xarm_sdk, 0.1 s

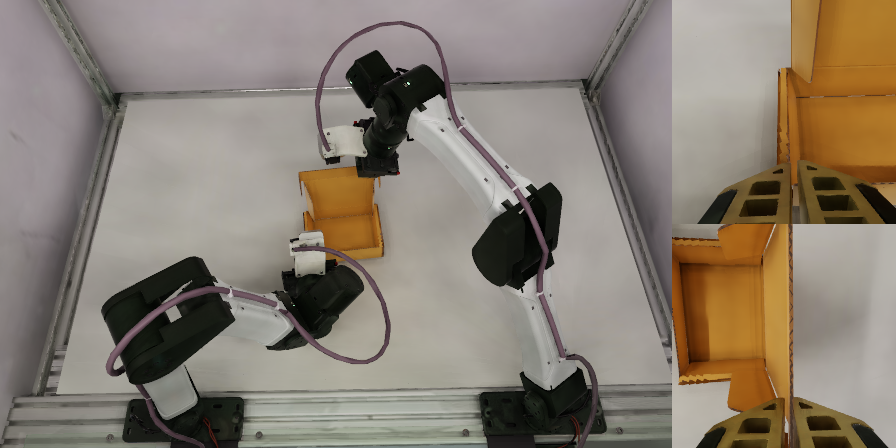R 399 -15 177, 14 28 -95, 98 8 17, 1. L 288 88 53, 90 7 -43, 9 -100 2, 0. Camera -141 21 943, 49 2 -87, -1 -100 -3
right.set_servo_cartesian([398.7, -14.5, 177.5, 169.8, -15.4, 97.4])
right.set_gripper_position(10)
left.set_servo_cartesian([288.3, 87.9, 52.8, 176.9, -64.5, 8.1])
left.set_gripper_position(0)

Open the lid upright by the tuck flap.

right.set_servo_cartesian([400.3, -17.0, 174.8, 169.7, -14.7, 97.6])
right.set_gripper_position(0)
left.set_servo_cartesian([284.6, 86.4, 48.5, 178.4, -63.1, 5.8])
